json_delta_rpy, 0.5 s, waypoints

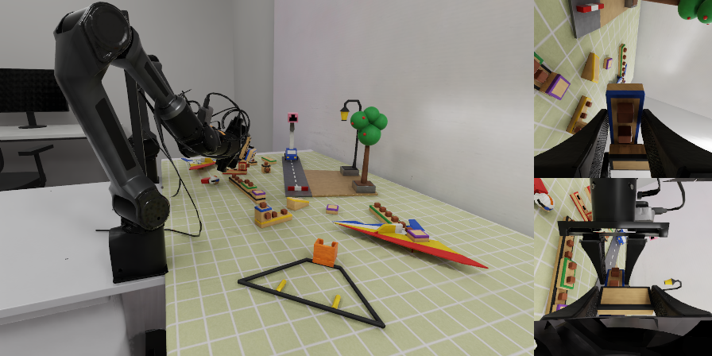R 259 -53 170, 62 75 -22, 36 -2 93, 63. L 290 -7 142, 67 -67 -30, 37 -4 93, 31. Camera 32 -842 319, 35 89 -28, 93 -36 1

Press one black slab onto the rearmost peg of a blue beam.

{"right": {"position": {"x": 19.2, "y": -22.0, "z": -19.0}, "rotation": {"roll": -3.6, "pitch": 3.0, "yaw": -5.4}, "grip": 0.22}, "left": {"position": {"x": -8.9, "y": -6.7, "z": 8.9}, "rotation": {"roll": -0.5, "pitch": -1.4, "yaw": -1.8}, "grip": 0.00}}
